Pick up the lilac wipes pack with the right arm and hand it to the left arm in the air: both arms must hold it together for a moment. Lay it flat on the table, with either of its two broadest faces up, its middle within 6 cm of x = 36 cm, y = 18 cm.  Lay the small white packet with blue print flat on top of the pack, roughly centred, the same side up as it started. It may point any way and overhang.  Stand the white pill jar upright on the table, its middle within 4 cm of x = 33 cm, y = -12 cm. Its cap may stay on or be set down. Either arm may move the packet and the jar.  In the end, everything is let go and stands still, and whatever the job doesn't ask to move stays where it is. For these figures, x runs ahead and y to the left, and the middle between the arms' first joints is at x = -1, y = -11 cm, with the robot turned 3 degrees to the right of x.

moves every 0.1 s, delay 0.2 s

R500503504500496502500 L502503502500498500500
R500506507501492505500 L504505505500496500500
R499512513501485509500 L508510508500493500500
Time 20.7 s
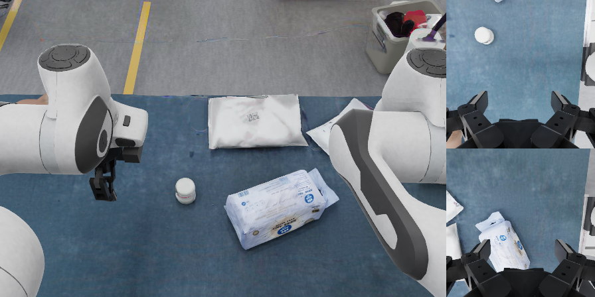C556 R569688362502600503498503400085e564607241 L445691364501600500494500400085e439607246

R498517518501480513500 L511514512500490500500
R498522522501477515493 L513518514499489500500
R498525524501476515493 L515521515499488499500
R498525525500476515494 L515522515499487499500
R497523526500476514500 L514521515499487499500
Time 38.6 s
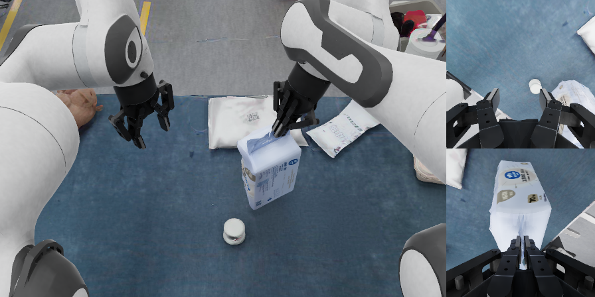C556 R523684387463591480542497409004e568599285 L463682385516597482565503576053e441598278

R463501477503531502496 L516467496485477488500
R464501478504531502496 L522469495486478488494
R464501478504531502496 L529471494486479488500
R466501479504530502496 L541481492490487490500
R468501479503530502496 L550490490493493492500
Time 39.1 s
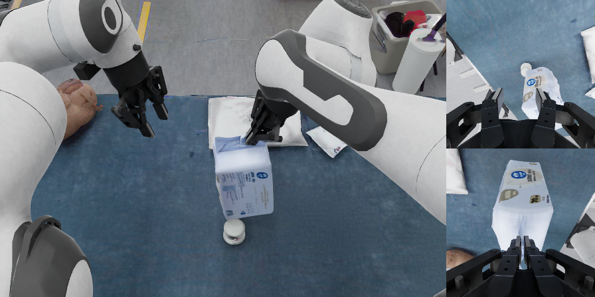C556 R509684382459591494507497400004e570599274 L467673386533592476538511592043e441598282

R478501483503523501496 L544494490495498494500
R479502484503523501496 L534495490497500495500
R478502486504525501496 L522495492498501496500
R485502489504520501496 L514494494499501495500
R493502492504513501496 L512493495499501495500
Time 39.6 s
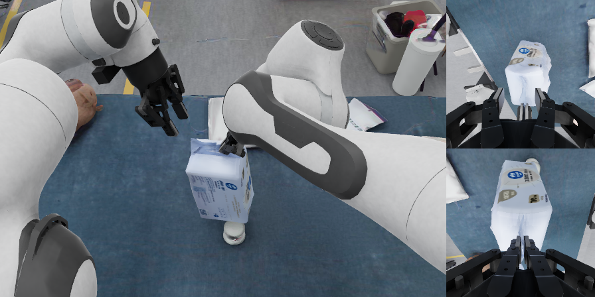C556 R497683377460591506478497403004e570599267 L477672384536589473532515594043e442598283

R502501496504508502496 L516504492499501495500
R507501500504506502496 L520513489499501495500
R508501500504505502496 L522517488500501495500
R507501500504504501496 L523519487500501495490
R505501499504504501496 L522517487500501495490
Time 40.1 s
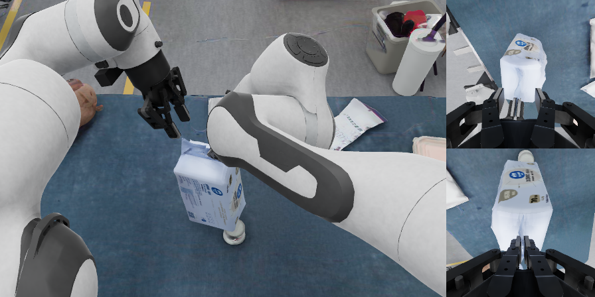C556 R494684375461591509469497405004e569599265 L478676384537589473532516594043e442598284

R505501499504503501496 L521513488501501495493
R505501498504503501496 L519510489501501495500
R505501498505503501496 L518508489501501495500
R505501498505503501496 L515503490501502495500
R505501498504503501496 L515503490501502496489
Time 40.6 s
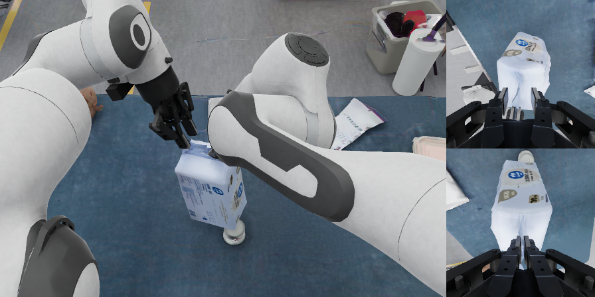C556 R494684375461591509469496405004e569600265 L481682382537589472531516594032e443598284

R505501498504503501496 L515503490501502495489
R504501498504503501496 L516504490501502495493
R504501498504503501496 L516504490501501495500
R504501498504503501496 L515502491501501495500
R504501498504503501496 L514500491501501495500
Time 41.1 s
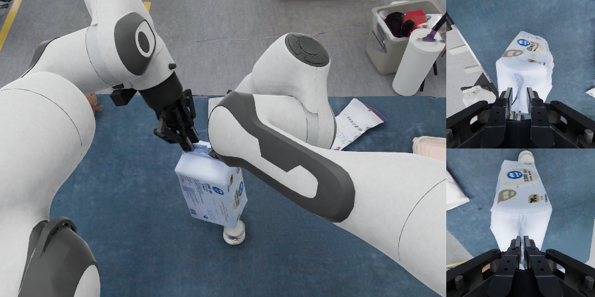C556 R494683375461591510469497405004e569600264 L482685381537589472532517593021e443598284

R504501498504503501496 L513498492501502495479
R504501498504503501496 L512497492501502495479
R504501498503502501496 L512496493502502495484
R503500498 L512496493502502495493
R502500499 L511496493501501496500
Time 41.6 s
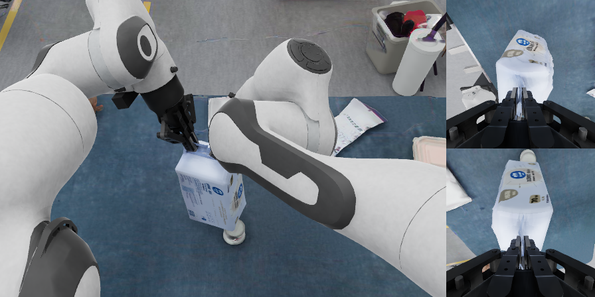C556 R495684375460591513467499406004e570600263 L483686381537589472532517593005e443598284

L510496494502501495500
L510496494502501495500
L509496494502501495496
L509496494502501495496
L509496494502501495496
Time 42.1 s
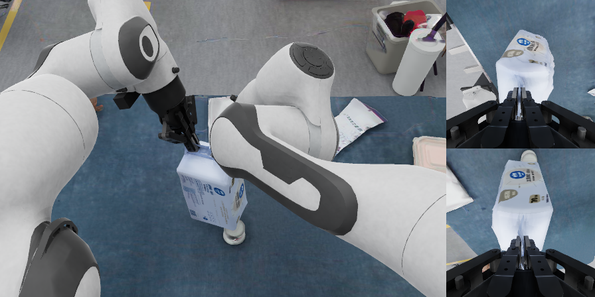C556 R495684375460591514467500406004e570600262 L483686380537589472532517593004e443598284

L509496494502501495496
L509496494502501495496
L509496494501500496496
L508496494501500497496
R497499500 L507496495
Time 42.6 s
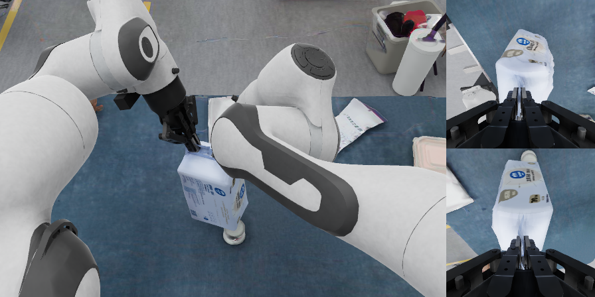C556 R496684375460591514466500406004e570600261 L484686380538588472533515593004e443598283

R497500501 L506496495
R497500501 L506496496
R497500501 L506497496
R497500501 L506497496
R497500501 L506497496
R497500501 L506497496
R497500501 L506497496
R497500501 L506497496
R497500501 L506497496
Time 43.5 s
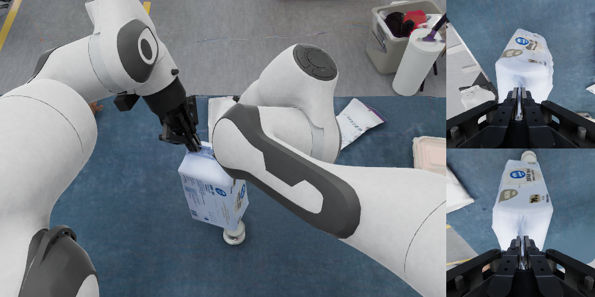C556 R496684375460591515466500406004e570600261 L484685380538588473533514593004e443598282

R497500501 L506497496
R497500501 L506497496
R497499501500499500522 L506497496
R498499501500499500522 L506497496
R502491500500499500532 L506497496
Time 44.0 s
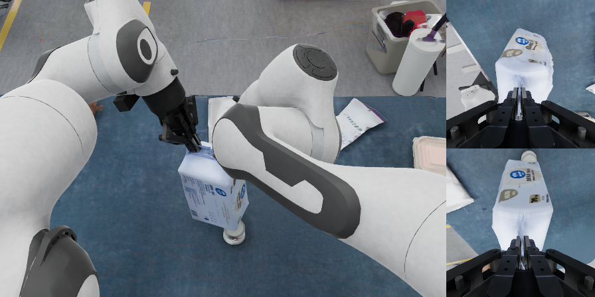C556 R496684375460590515466500406006e570600260 L484685380539588474533514594004e443598282

R507484498499499499523 L502497496
R518475499498502501515 L489500503
R531471497496505503506 L475501513500502500496
R531479496495505502500 L473501514
R532494498494507503500 L464503521
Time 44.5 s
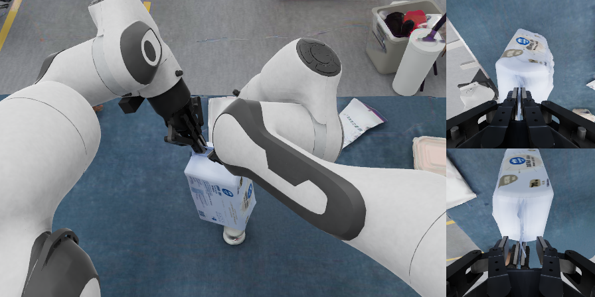C556 R496678376458589517465501406038e571601259 L487685379541587474533513594004e443598282

R529508499493509505500 L459505526500503501496
R530519501492511506500 L454506531501504501496
R532525503492513507500 L449507535501505502496
R533526505493513507500 L446507536500506503496
R532525506494513507500 L446507536500506503496
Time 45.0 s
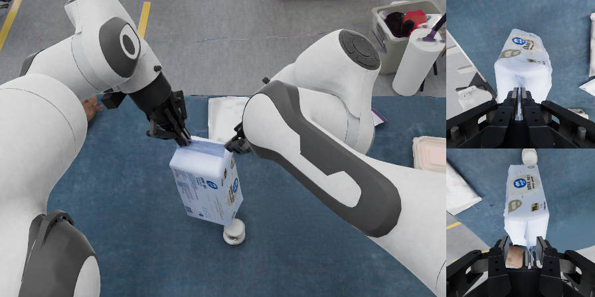C556 R505675377453586518455495411038e573602255 L477687385544587476533509594004e442598285

R532524506494513507500 L447507536499506503496
R531524506494513507500 L447507535499506503496
R531524506494512507500 L447507534499506503496
R530525506495512508500 L446508533499506503496
R530525507495512508500 L445508533499506503496
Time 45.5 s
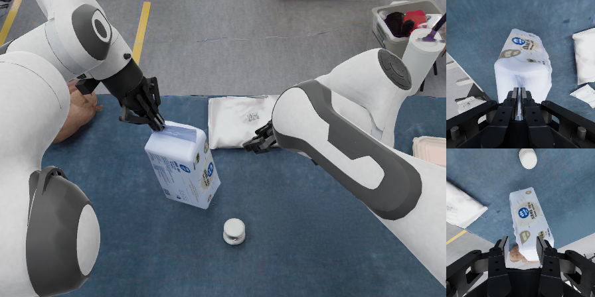C556 R516682381446581522440482422038e574602255 L461689398544587478536505593004e440600296

R530526507495512507500 L445508532498506503496
R531528509494512508500 L446514531499506503496
R533530510494513509500 L448520531499506503496
R528527509494510507500 L455520525499505503496
R531530510494512508500 L466529518500505503496
